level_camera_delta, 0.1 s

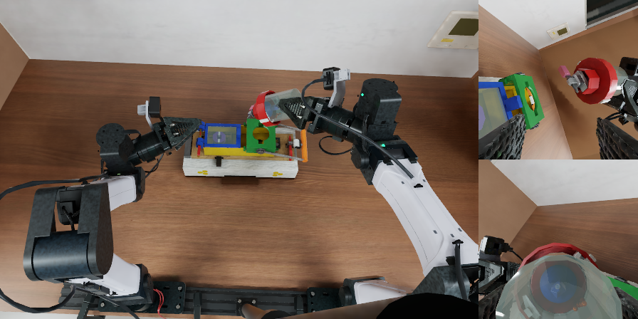R 129 542 411, -75 28 60, 62 62 48, 63. L -93 615 400, 88 -3 47, 16 -92 -35, 48. Camera 836, 2 89 45, 100 -2 0

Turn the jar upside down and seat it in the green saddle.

R488486502505490484459 L479531496511513515488
